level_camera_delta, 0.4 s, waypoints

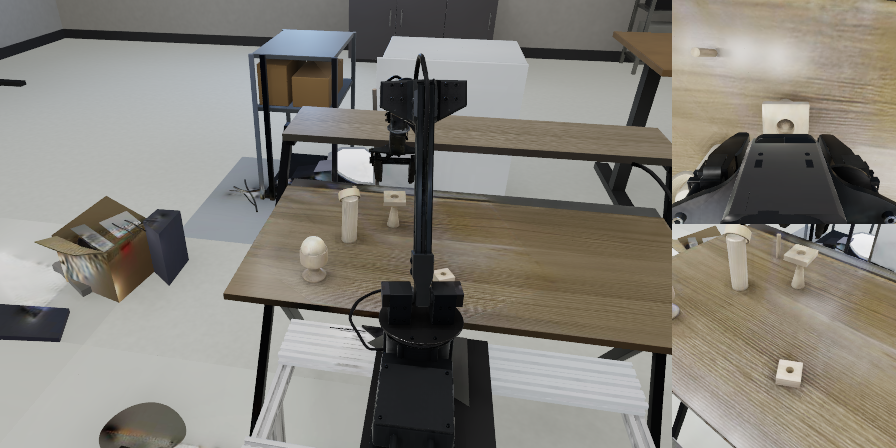R 113 438 907, 1 100 5, 100 0 -7, 50. Camera 548, 0 52 86, 100 0 0

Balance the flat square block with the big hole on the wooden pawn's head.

R501488500501500500501
